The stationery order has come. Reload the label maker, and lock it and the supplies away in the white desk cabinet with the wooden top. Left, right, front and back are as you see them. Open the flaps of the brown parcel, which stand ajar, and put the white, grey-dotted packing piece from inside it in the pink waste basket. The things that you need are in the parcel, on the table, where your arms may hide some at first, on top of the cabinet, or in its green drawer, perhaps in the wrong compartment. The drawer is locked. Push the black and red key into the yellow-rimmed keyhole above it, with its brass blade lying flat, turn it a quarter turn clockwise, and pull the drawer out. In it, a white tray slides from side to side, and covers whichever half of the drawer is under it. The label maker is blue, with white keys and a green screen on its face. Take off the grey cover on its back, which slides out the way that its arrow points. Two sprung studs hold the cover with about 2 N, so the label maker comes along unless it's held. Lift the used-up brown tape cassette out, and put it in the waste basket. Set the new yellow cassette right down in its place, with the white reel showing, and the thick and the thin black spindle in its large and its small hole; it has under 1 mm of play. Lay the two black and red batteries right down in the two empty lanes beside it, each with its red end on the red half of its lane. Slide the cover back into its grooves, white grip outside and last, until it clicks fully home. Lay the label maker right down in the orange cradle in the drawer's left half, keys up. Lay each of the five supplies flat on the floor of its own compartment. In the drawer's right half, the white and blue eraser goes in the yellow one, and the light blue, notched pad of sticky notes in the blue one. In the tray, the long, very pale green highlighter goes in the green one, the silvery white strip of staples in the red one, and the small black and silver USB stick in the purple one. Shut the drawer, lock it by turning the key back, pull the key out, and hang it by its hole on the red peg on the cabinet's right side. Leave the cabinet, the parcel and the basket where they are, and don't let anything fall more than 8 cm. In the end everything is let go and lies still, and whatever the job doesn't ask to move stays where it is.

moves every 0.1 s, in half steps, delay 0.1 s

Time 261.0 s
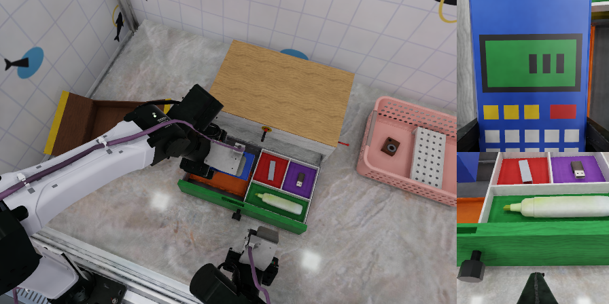C567 R518667274529548583594503466000 L493660314539591513469527409062

R509502497 L499504492
R505502496 L502502493
R501502497 L502502495
L503502497
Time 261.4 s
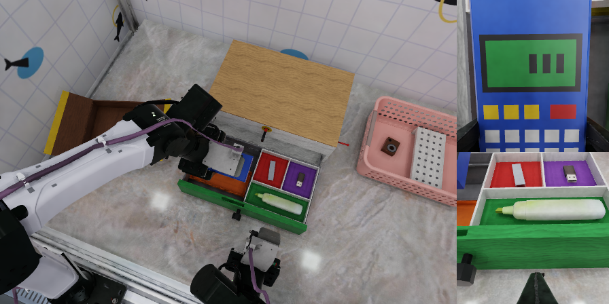C567 R519667274531547583594501465000 L493660313539591512468525409062

hold
hold
hold
hold
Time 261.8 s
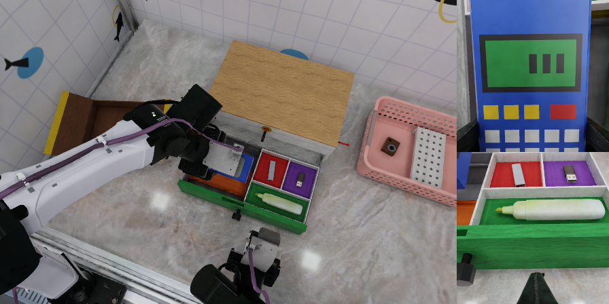C567 R519667274531547583594501465000 L493660313540591511468525409062

L501514502499498503490
L500528506496498506490
L498550505491498510490
L497562503488498513490
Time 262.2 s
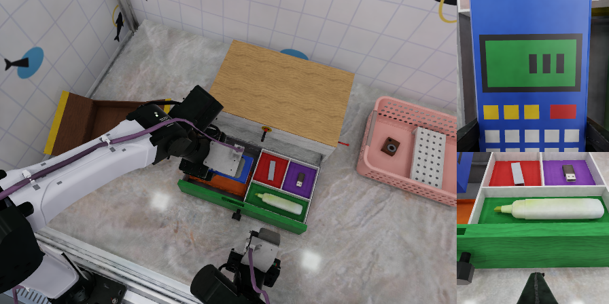C567 R520667273531547583594500465000 L493664313537592508467521408062

L494562502488498513490
L496552501491498510490
L497534503494498506490
L497526503496498506490
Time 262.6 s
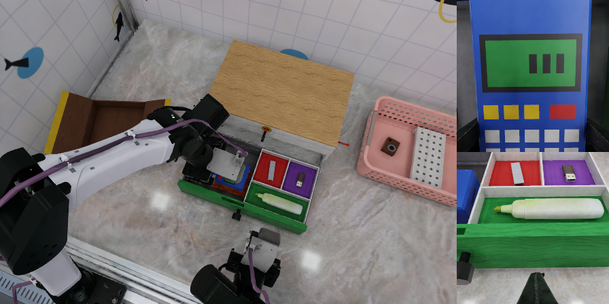C567 R520667273531547583594500465000 L492674312530595501466511407062

L497522503498498505490
L499518504
L499512504499498503490
L499508504
